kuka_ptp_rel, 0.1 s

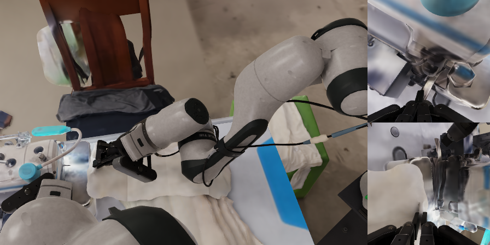R joints 46 45 4 -97 -19 194 -80, 509 276 161, 42 65 -63, 35 53 78, 9. L joints 7 -4 -2 -169 -4 194 2, 449 450 136, 49 6 -87, 11 -99 -1, 0. Camera -19 363 1025, 47 -34 -81, -58 -81 0

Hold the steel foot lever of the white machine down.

R: PTP_REL {A1 0.04, A2 0.00, A3 -0.07, A4 0.00, A5 -0.13, A6 0.01, A7 0.16}
R: GRIP(0.0)
L: PTP_REL {A1 -0.19, A2 0.01, A3 0.09, A4 0.00, A5 -0.24, A6 0.01, A7 0.14}
L: GRIP(0.2)
